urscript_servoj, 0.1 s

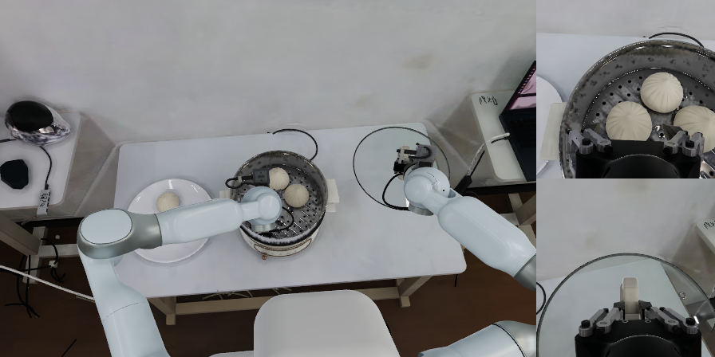R joints 42 19 -82 104 125 -19 50, 607 -405 309, 69 -18 -71, -25 -97 0, 20. L joints -29 -67 78 -95 -144 4 -66, 576 21 203, 50 1 -86, 2 -100 0, 90. Camera 0 18 1390, 47 -2 -88, -8 -100 -2
servoj([0.7273, 0.3358, -1.4377, 1.8180, 2.1868, -0.3379, 0.8751]) # right
rq_move(197) # right
servoj([-0.5042, -1.1616, 1.3676, -1.6528, -2.5179, 0.0706, -1.1439]) # left
rq_move(1) # left

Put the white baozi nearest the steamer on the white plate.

rq_move(255) # right
servoj([-0.4624, -1.1845, 1.3914, -1.5880, -2.4869, 0.0744, -1.0984]) # left
